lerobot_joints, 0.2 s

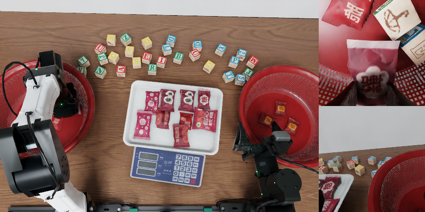R joints 3 0 2 -6 -1 5, 240 -237 186, 100 6 -7, 5 -100 -9, 100. L joints 12 106 73 -54 0 -88, 334 325 65, 5 1 -100, 98 19 5, 30. Camera 27 70 913, 35 -4 -94, -1 -100 4
{"right_j1.pos": 2.9, "right_j2.pos": 0.3, "right_j3.pos": 1.5, "right_j4.pos": -5.7, "right_j5.pos": -1.4, "right_j6.pos": 5.4, "right_grip.pos": 100, "left_j1.pos": 11.9, "left_j2.pos": 106.2, "left_j3.pos": 72.9, "left_j4.pos": -54.1, "left_j5.pos": 0.0, "left_j6.pos": -88.0, "left_grip.pos": 30}

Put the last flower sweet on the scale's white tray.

{"right_j1.pos": 2.9, "right_j2.pos": 0.3, "right_j3.pos": 1.5, "right_j4.pos": -5.7, "right_j5.pos": -1.4, "right_j6.pos": 5.4, "right_grip.pos": 100, "left_j1.pos": 13.7, "left_j2.pos": 100.4, "left_j3.pos": 80.5, "left_j4.pos": -61.3, "left_j5.pos": 0.5, "left_j6.pos": -64.0, "left_grip.pos": 28}
